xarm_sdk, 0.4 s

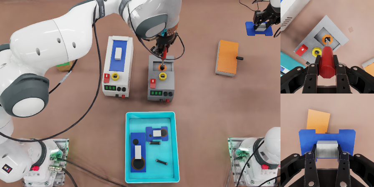R 540 -520 281, 0 -1 -100, -4 -100 1, 41. L 423 -71 271, 0 -7 -100, 67 -74 5, 27. Camera -38 27 1054, 32 1 -95, -1 -100 -1
right.set_servo_cartesian([540.1, -520.5, 281.5, 179.7, 0.0, -2.2])
right.set_gripper_position(395)
left.set_servo_cartesian([423.3, -70.9, 270.8, 177.0, 2.5, 42.4])
left.set_gripper_position(258)

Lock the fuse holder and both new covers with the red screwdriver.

right.set_servo_cartesian([540.0, -520.4, 281.4, 179.7, 0.1, -2.2])
right.set_gripper_position(9)
left.set_servo_cartesian([422.8, -71.5, 261.8, 176.9, 2.6, 42.3])
left.set_gripper_position(2)
